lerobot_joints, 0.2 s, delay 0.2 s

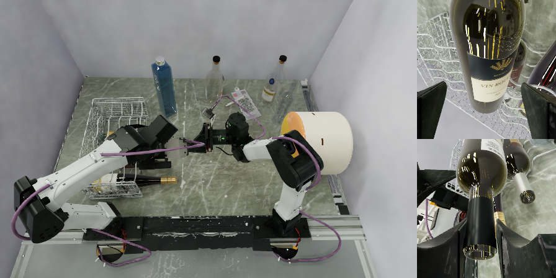R joints 31 104 44 54 -59 45, 256 40 149, 0 100 -5, 65 -4 -76, 29. L joints -49 70 64 -60 -23 45, 234 178 191, 54 -2 -84, -84 -5 -54, 87. Camera -189 1 931, 52 -4 -85, -1 -100 4
{"right_j1.pos": 31.5, "right_j2.pos": 104.1, "right_j3.pos": 44.0, "right_j4.pos": 54.4, "right_j5.pos": -58.7, "right_j6.pos": 45.0, "right_grip.pos": 33, "left_j1.pos": -48.9, "left_j2.pos": 70.5, "left_j3.pos": 64.4, "left_j4.pos": -59.7, "left_j5.pos": -22.5, "left_j6.pos": 44.9, "left_grip.pos": 100}

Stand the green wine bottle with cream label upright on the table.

{"right_j1.pos": 31.1, "right_j2.pos": 104.1, "right_j3.pos": 44.3, "right_j4.pos": 54.0, "right_j5.pos": -59.1, "right_j6.pos": 44.9, "right_grip.pos": 0, "left_j1.pos": -43.8, "left_j2.pos": 71.3, "left_j3.pos": 55.8, "left_j4.pos": -48.7, "left_j5.pos": -20.0, "left_j6.pos": 53.2, "left_grip.pos": 100}
